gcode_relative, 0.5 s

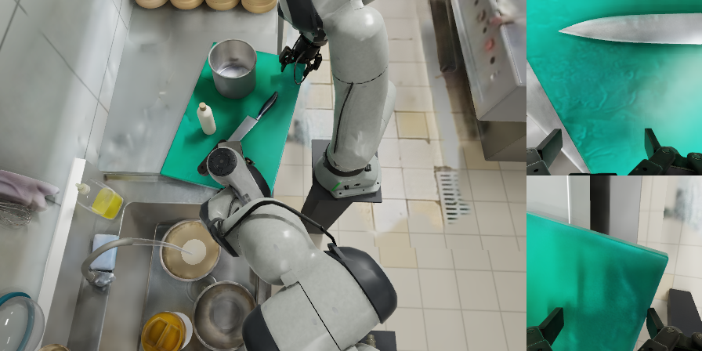R 149 -703 42, 31 11 -94, -95 -5 -32, 88. L 326 -254 51, -4 -23 -97, -60 -78 20, 88. Camera 232 110 1079, 1 -35 -94, -100 -4 0

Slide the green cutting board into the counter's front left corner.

T1 G91 G1 X0.9 Y-0.2 Z-1.1 A0.1 B-0.1 C0.1 S87.8
T2 G91 G1 X-0.2 Y-0.1 Z-0.3
